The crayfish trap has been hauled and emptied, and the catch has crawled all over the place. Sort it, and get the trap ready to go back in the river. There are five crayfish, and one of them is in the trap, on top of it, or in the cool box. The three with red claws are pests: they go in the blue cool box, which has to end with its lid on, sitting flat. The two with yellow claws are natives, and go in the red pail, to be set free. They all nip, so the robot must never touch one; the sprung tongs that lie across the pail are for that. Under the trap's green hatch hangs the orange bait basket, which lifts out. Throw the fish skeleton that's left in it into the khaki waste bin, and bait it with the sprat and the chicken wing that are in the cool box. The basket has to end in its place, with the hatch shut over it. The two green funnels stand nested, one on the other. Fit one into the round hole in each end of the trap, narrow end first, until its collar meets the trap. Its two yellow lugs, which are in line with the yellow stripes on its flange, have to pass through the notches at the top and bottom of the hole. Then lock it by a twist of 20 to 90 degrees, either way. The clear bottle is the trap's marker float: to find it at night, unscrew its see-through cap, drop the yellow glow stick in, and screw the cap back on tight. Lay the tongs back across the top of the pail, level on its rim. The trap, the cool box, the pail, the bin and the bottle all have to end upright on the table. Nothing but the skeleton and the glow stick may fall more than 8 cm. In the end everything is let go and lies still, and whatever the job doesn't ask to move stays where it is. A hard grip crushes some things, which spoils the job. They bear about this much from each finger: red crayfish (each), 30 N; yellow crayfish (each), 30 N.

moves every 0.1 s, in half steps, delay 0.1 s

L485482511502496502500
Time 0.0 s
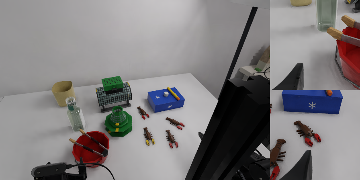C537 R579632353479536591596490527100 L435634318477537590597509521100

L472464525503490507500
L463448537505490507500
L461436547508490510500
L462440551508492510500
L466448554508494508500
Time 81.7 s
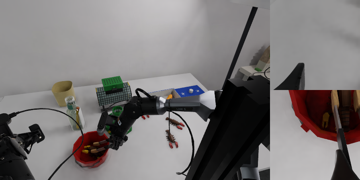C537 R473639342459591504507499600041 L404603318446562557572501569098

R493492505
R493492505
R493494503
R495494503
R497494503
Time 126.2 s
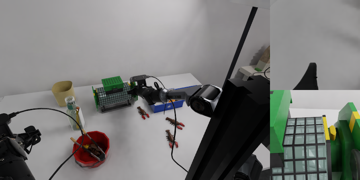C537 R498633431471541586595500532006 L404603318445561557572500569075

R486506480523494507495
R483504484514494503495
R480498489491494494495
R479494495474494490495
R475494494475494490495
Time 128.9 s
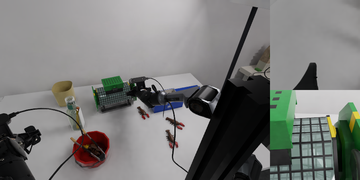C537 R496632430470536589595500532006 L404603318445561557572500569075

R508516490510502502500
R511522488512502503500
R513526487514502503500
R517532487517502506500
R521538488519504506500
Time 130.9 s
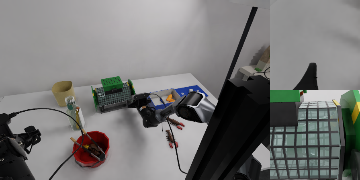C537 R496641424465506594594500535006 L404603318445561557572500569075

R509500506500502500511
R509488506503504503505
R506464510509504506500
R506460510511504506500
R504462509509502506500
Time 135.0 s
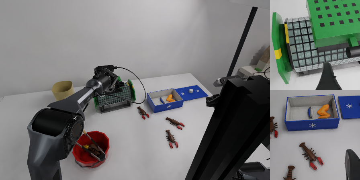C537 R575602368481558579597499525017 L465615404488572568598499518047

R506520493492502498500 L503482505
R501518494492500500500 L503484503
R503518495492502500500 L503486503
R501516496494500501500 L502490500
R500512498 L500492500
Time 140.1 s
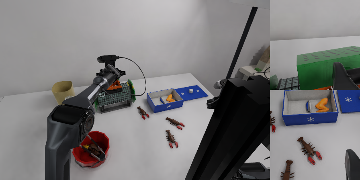C537 R576604367481561577597499524017 L464605427485549586599501517026

L479468567526500502500
L483480560522500501500
L484490552520500500500
L485494548518500500500
L488496546516500500500
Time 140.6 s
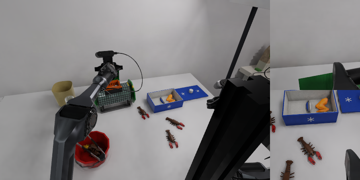C537 R576604367481561577597499524017 L460601438483535592598502517026

L493498531513502499500
L496498518507500497500
L498498508
L499498506
L499498504503500497519
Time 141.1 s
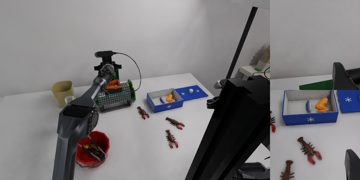C537 R576604367481561577597499524017 L458601443483530594599501517026

L497498503503500497519
L498498502502500498511
hold
hold
hold
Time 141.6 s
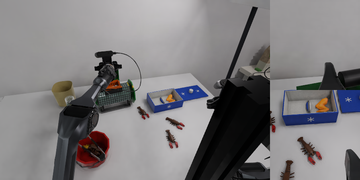C537 R576604367481561577597499524017 L459601444484529594599499517044

hold
hold
hold
hold
hold
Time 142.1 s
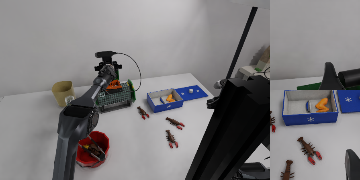C537 R576604367481561577597499524017 L459601444484529594599500517044

hold
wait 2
L497484477
L491470455
L484474435491490496515
L480484426481482492515
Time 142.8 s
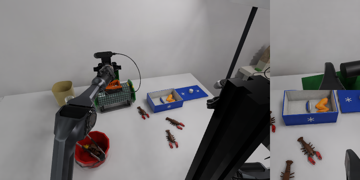C537 R576604367481561577597499524017 L458600439484531594599500517047

L486524423464476488530
L502562425451474483523
L520580429446480484525
L534574432448488484515
L532552446459494489514
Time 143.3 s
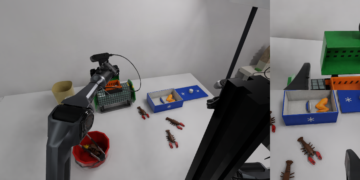C537 R576604367481561577597499524017 L456606425473554580594499533090

L532540458469498491507
L524524477481500494500
L517514487491502496500
L513508495
L511506496
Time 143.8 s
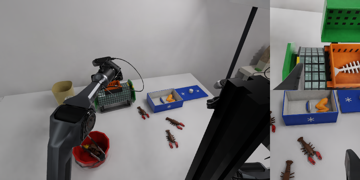C537 R576604367481561577597499524017 L459611418474567570594499535099

L511506498
L511506498
L511506498
L507504497
L504504499
hold
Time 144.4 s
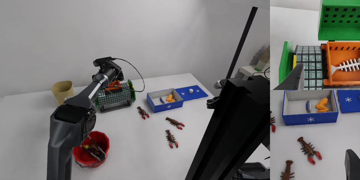C537 R576604367481561577597499524017 L460611418475568570594499534099

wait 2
L509520516
L517540534
L521550544500502500500
L519548545
L515536542
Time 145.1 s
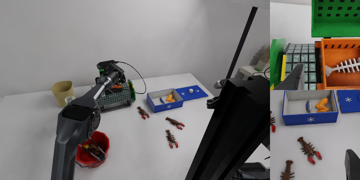C537 R576604367481561577597499524017 L462619422475569568594500534099

L512526539
L508510526
L505498515
L502490511
L502486509
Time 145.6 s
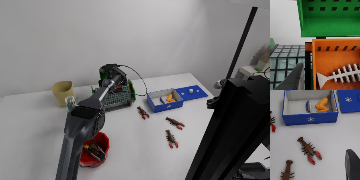C537 R576604367481561577597499524017 L464625427475570567594501534099

L503488507504502499494
L503492507504502499494
L501494504502500498488
L500496502502500500488
L498498500500500500488
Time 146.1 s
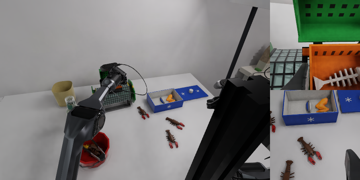C537 R576604367481561577597499524017 L464624428476568569594499533088

L502500500500500500488
L502500500500500500488
L502500500500500500494
L502500500500500500494
L502500500500500500494
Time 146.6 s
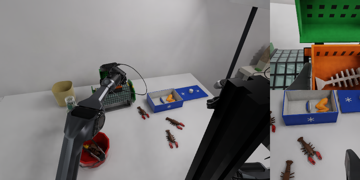C537 R576604367481561577597499524017 L464624428476568569594500533084

L502500500500500500504
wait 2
L500478498504500499500
L500458498506500499500
L500446498509500498500
L500434498509500498500
L521440480509502496500
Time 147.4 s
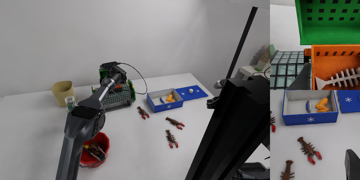C537 R576604367481561577597499524017 L464621428475568569594500534084

L541446464507504495500
L568466431503508497500
L584486406498510500500
L587510386496510501500
L584520379496510501500
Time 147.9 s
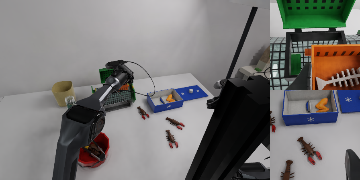C537 R576604367481561577597499524017 L476615416480568571596498529084

L586542388496506501500
L588558399496504499500
L590576409
L590584416500496500500
L586584417
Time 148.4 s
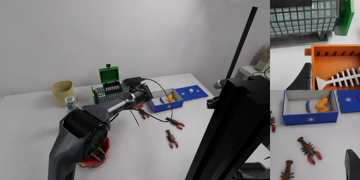C537 R576604367481561577597499524017 L497627394484571569597499523084

L580586417503496503500
L554588432503496505500
L530586449503494507500
L504578474503494507500
L490570492503494505500
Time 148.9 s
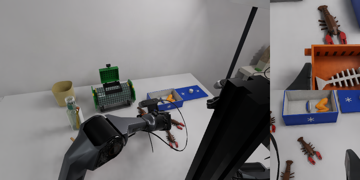C537 R576604367481561577597499524017 L514644380486570570597497523084

L484558500503496505500
L485550503
L485532501
L485516501
L484506500499498504517
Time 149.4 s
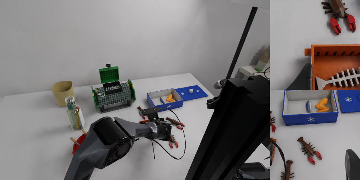C537 R576604367481561577597499524017 L515654379485569571597497524084

L484506500499498504517
L484504500499498504511
L482504500
L484504500
L485502501
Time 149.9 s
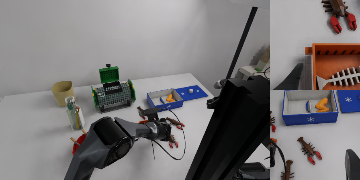C537 R576604367481561577597499524017 L514655379485569571597497524099

L491498502
L494498501
L496496501
L498496502
hold
hold
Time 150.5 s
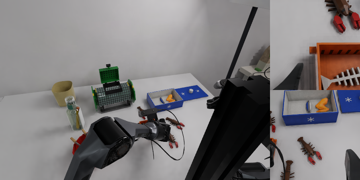C537 R576604367481561577597499524017 L513655379484569571597499524099

hold
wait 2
L500466500
L500434498
L496418499488508510494
L495418503472516514494
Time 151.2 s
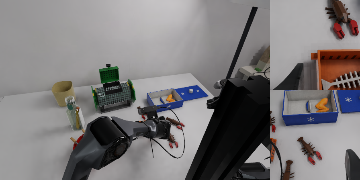C537 R576604367481561577597499524017 L513649379483569571597500524098

L502442500457534519488
L511462496447548519488
L528470492448564511488
L543468489452572504488
L550470488462580496488
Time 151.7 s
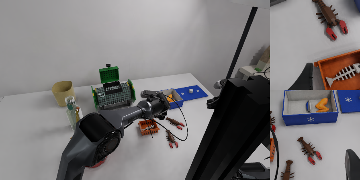C537 R576604367481561577597499524017 L513637380491585552599514495079

L550470488469582493488
L539486488475584490488
L529496488480586489488
L505526487480586489488
L487544485480584489488
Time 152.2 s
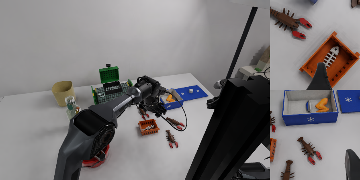C537 R576604367481561577597499524017 L518632378517594530580505441057

L475558482482574488488
L470568479484566488488
L478560481488550489491
L485546484492538488500
L498528491494522490500
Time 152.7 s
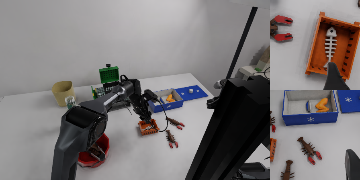C537 R576604367481561577597499524017 L510641375532594508545493411038

L505516495497510493500
L509510498497502495500
L511510498
L511508498
L511508498
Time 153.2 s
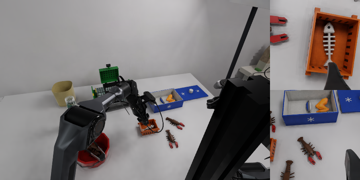C537 R576604367481561577597499524017 L509643375534594505539491408037

L509508498
L504506499
L504504501
hold
hold
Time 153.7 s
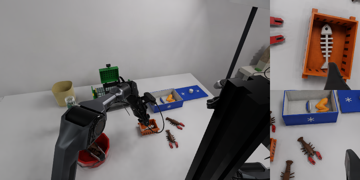C537 R576604367481561577597499524017 L510644374536593503539488409037

hold
hold
L512524509
L523550517502502498500
L526566520
L526568520
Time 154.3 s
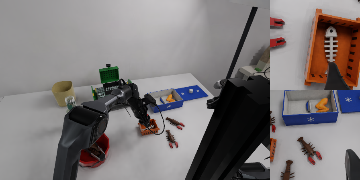C537 R576604367481561577597499524017 L512649375536593503539488409037

L520556519
L515546518
L512524513
L508508508
L505506505
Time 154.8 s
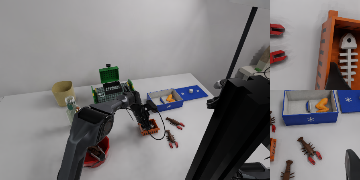C537 R576604367481561577597499524017 L514659378536593504539488409037

L505506503
L503506503500502502495
L503506503500502502495
L502504500500502500490
L500498498502502500490
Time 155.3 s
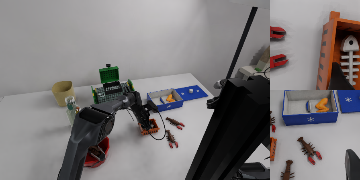C537 R576604367481561577597499524017 L515661378536593504539488409031

L500498498502502500490
L500500500500500500490
L500500500500500500490
L500500500500500500490
L500500500500500500495
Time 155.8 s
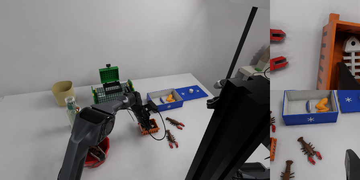C537 R576604367481561577597499524017 L515661379536593504538489408020

L498470500500500500495
L498442498500500500495
L496408499500500498505
L493384503
L467380530514490485500
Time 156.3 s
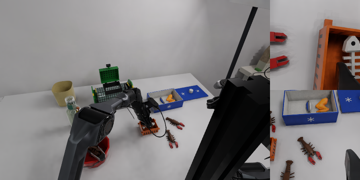C537 R576604367481561577597499524017 L516654379537593504538489408020

L436386556523480472500
L402400581532470466500
L385412593537462463500
L376422596536456465500
L374426595534454467500
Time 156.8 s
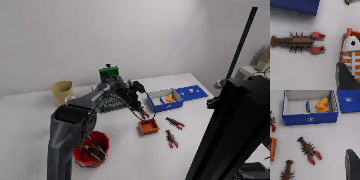C537 R576604367481561577597499524017 L501635391550583525550495414020

L369430592530450468500
L364434587527450469500
L358436577524448473500
L352438568524448475500
L346440556524448477500
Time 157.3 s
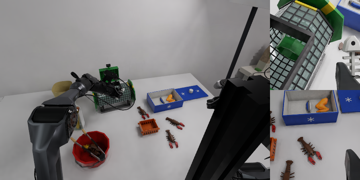C537 R576604367481561577597499524017 L474624408551565556576497435020

L344442549523450479500
L340444540522450482500
L336448536522450484500
L334458537521450488500
L333466541520452492500
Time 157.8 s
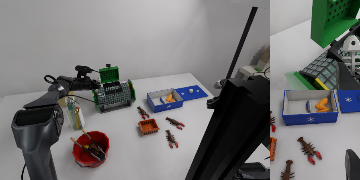C537 R576604367481561577597499524017 L443616418534550580593493464020

L335480550519456496500
L338490558517458498500
L336500554516460500500
L338504548516460502500
L351504535514462501500
